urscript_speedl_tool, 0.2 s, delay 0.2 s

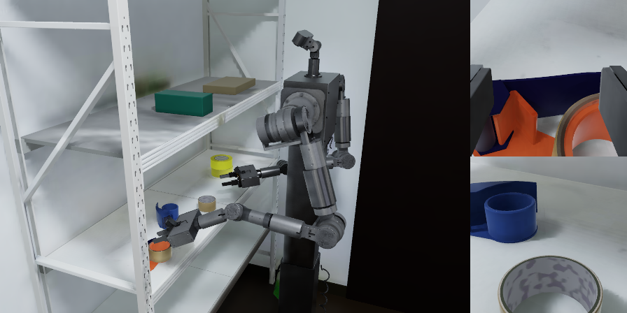R -53 761 1762, -98 13 -14, -14 0 99, 80. L -274 780 1293, -89 42 16, 15 -5 99, 38. Camera 900, 0 34 94, 100 0 0

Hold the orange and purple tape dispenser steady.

speedl(in_tool([0.000, 0.000, 0.000, 0.00, 0.00, 0.00]), a=5) # right
rq_move(0) # right
speedl(in_tool([-0.063, -0.048, 0.006, -0.28, 0.26, 0.16]), a=5) # left
rq_move(136) # left
